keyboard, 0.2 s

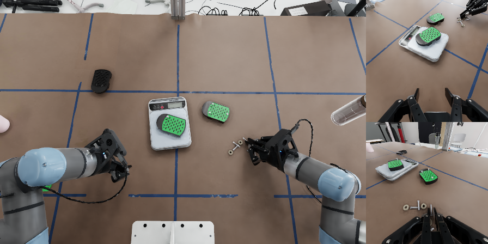R 253 770 195, -46 71 53, 76 0 65, 13. L -193 730 127, 30 93 22, 58 0 -81, 71. Camera 786, 1 94 33, 100 -1 0

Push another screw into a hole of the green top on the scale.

R> x1 L> x1
